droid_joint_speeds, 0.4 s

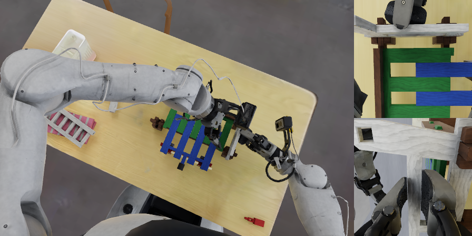R joints -54 -51 33 -60 53 -32 58, 425 -98 112, 25 97 1, 2 0 -100, 15. L joints -1 -63 18 -88 18 -25 -24, 407 -44 154, 0 -64 -77, -100 0 0, 119. Camera 204 42 920, 22 9 -97, 39 -92 0

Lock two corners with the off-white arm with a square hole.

[0.00, -0.02, 0.00, 0.04, 0.01, -0.03, 0.03, 1.00, 0.00, 0.00, 0.00, 0.00, 0.00, 0.00, 0.00, 0.00]
